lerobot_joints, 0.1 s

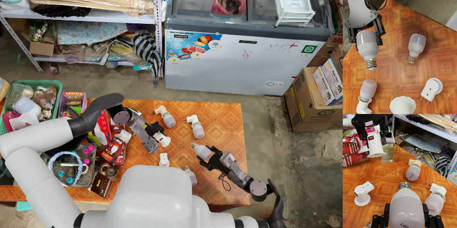R joints -45 46 7 -121 25 -4 27, 319 -161 153, 63 72 -30, 77 -63 9, 50. L joints -91 43 106 -102 -19 -3 -49, 378 29 178, -3 -54 -84, -63 66 -40, 34. Camera -26 -31 1240, 43 1 -90, 3 -100 0
{"right_j1.pos": -44.6, "right_j2.pos": 46.4, "right_j3.pos": 6.7, "right_j4.pos": -121.3, "right_j5.pos": 25.2, "right_j6.pos": -4.0, "right_j7.pos": 26.5, "right_grip.pos": 71, "left_j1.pos": -91.3, "left_j2.pos": 43.3, "left_j3.pos": 106.1, "left_j4.pos": -101.8, "left_j5.pos": -18.7, "left_j6.pos": -3.2, "left_j7.pos": -49.4, "left_grip.pos": 48}

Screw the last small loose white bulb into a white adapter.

{"right_j1.pos": -42.2, "right_j2.pos": 46.0, "right_j3.pos": 6.0, "right_j4.pos": -119.0, "right_j5.pos": 25.8, "right_j6.pos": -9.1, "right_j7.pos": 29.0, "right_grip.pos": 12, "left_j1.pos": -88.0, "left_j2.pos": 43.0, "left_j3.pos": 103.2, "left_j4.pos": -96.0, "left_j5.pos": -20.3, "left_j6.pos": -13.9, "left_j7.pos": -48.3, "left_grip.pos": 0}
